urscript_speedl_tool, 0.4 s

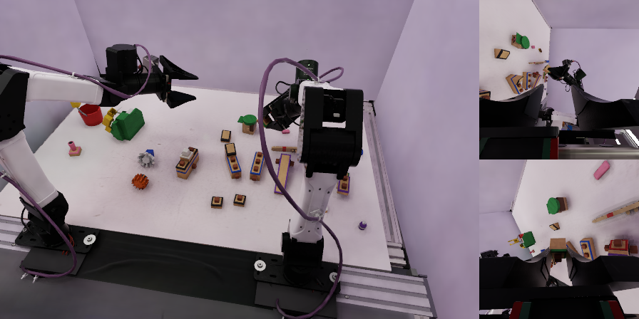R 86 582 750, -33 70 64, 58 68 -44, 31. L -135 483 772, 83 22 51, 22 -97 6, 61. Camera 727, 0 71 70, 100 0 0

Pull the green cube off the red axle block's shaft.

speedl(in_tool([-0.011, -0.083, 0.026, 0.41, 0.05, -0.53]), a=5) # right
rq_move(203) # right
speedl(in_tool([-0.003, 0.000, 0.001, -0.01, -0.01, -0.03]), a=5) # left
rq_move(88) # left
